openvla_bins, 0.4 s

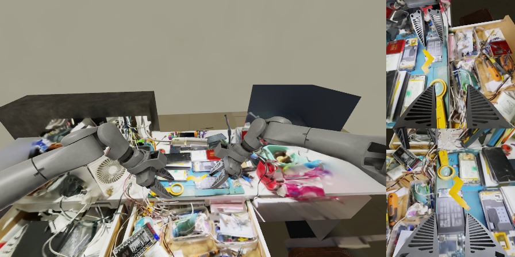R 93 246 742, -50 72 48, 1 -55 83, 65. L -97 245 647, 49 65 58, 0 66 -75, 70. Base. Camera 666, -1 -84 -54

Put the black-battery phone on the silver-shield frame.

129 93 181 153 126 128 116 128 128 128 128 128 128 149 128 128 128
